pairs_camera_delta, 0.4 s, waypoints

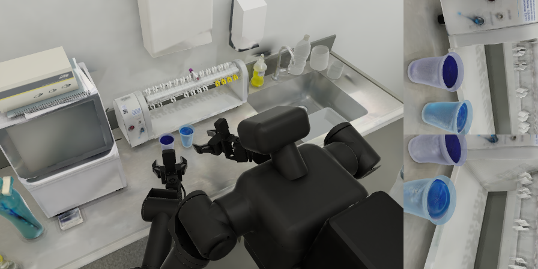R -6 21 1374, -75 -19 64, 61 -58 54, 91. L -131 103 1281, -17 -45 88, 98 -13 12, 92. Camera 1100, 0 -68 -73

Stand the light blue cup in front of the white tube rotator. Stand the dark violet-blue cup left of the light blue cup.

R: position x=+29 y=+10 z=-22 grip=+15 | L: position x=+2 y=+6 z=-7 rotation rx=-0.1 ry=+0.0 rz=+0.0 grip=+15
